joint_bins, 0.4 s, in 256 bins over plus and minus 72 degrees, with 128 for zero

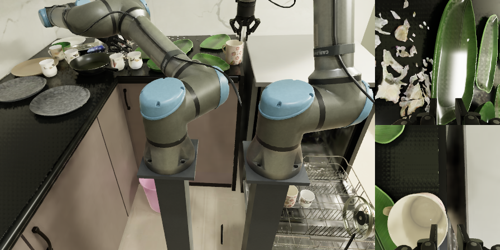R joints -74 -115 -93 -54 88 16, 679 -99 968, 18 0 -98, 0 -100 0, 26. L joints -44 -159 -27 -114 49 45, 755 489 893, 22 -74 -64, 12 -63 77, 24. Camera -561 9 1393, 79 11 -60, 11 -99 -5

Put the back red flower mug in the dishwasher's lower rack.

128 124 127 134 128 128 75 128 128 128 128 128 128 70
